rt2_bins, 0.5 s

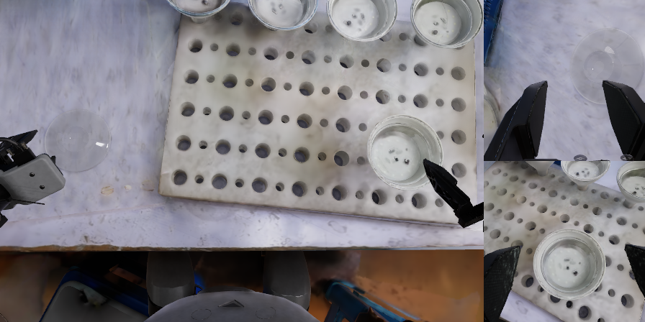R 228 -280 251, 74 30 -60, 37 -93 -1, 82. L 264 281 122, 69 -21 -69, -71 -33 -61, 44. Camera 143 5 701, 17 -4 -98, -1 -100 4

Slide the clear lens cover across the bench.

0 128 128 128 128 128 128 0 136 129 89 189 125 82 168
